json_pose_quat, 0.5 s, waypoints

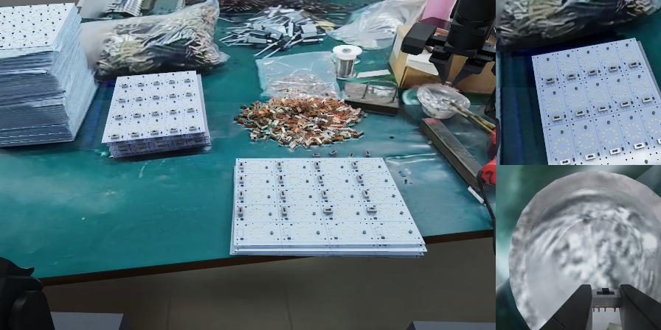R 492 -351 76, 27 -20 -94, -61 -79 0, 10. L 357 234 270, 76 0 -65, 0 -100 0, 86. Camera -92 18 364, 75 2 -66, 3 -100 0
{"right": {"position": [0.492, -0.351, 0.076], "rotation": [0.054, 0.933, -0.317, 0.163], "gripper": 0.010}, "left": {"position": [0.357, 0.234, 0.270], "rotation": [0.001, -0.908, 0.000, -0.418], "gripper": 0.086}}

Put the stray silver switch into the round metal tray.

{"right": {"position": [0.498, -0.355, 0.064], "rotation": [0.054, 0.932, -0.319, 0.164], "gripper": 0.007}, "left": {"position": [0.357, 0.235, 0.270], "rotation": [0.002, -0.908, -0.001, -0.418]}}
